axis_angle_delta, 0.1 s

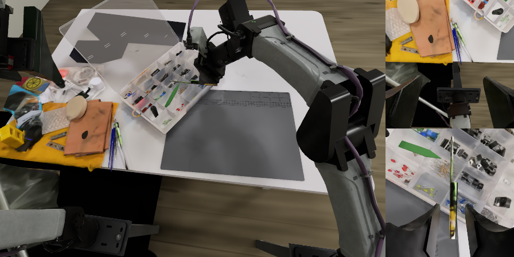R 487 55 93, 11 76 -64, 99 -5 10, 36. L 271 353 308, 45 0 -89, 1 -100 1, 87. Camera 50 1 561, 45 11 -88, 12 -99 -7

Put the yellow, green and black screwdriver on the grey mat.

right position: 0.3 -0.4 -1.5; rotation: -0.08 0.86 -0.50 2.8; gripper: 3.5
